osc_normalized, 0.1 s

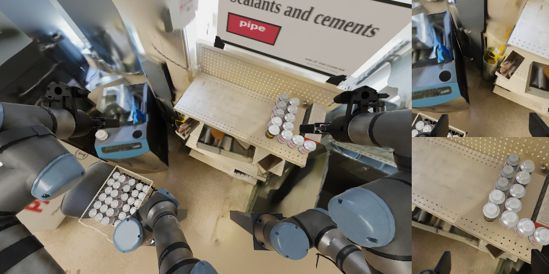R 368 -359 409, 47 1 -88, 2 -100 0, 88. L 372 372 413, 49 2 -87, 1 -100 -1, 88. Camera 120 2 874, 41 2 -91, 3 -100 -1

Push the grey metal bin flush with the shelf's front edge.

[0.000, 0.000, 0.000, 0.000, 0.000, 0.000, -1.00, 0.010, -0.051, -0.065, 0.000, -0.003, -0.013, -1.00]
